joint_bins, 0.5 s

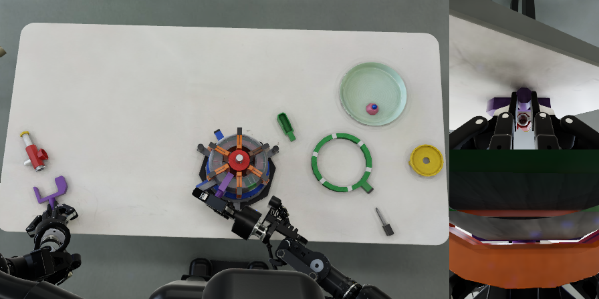R joints 9 1 33 70 -79 8 26, 289 102 126, 47 88 -4, -1 -4 -100, 22. L joints -39 60 27 -94 -128 -41 -15, 245 495 18, 56 29 -78, -46 89 0, 17. Camera 140 29 1358, 21 1 -98, 5 -100 0

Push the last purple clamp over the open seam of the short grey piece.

131 126 122 128 135 122 129 0 121 139 130 115 133 131 122 0
